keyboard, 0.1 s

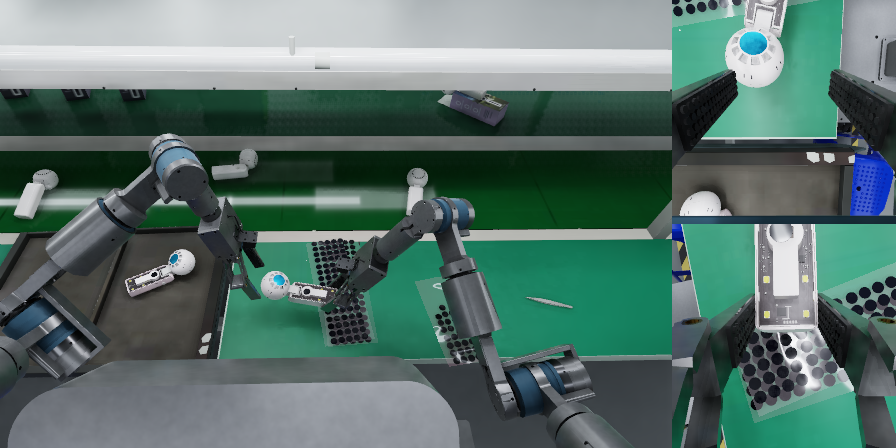R 2 848 521, -46 89 9, 19 0 98, 44. L -153 765 511, 26 97 0, 3 -1 -100, 72. Camera 940, 1 75 66, 100 -2 0

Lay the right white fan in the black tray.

R> a17 r1 s2 q3 x11 L> d2 z2
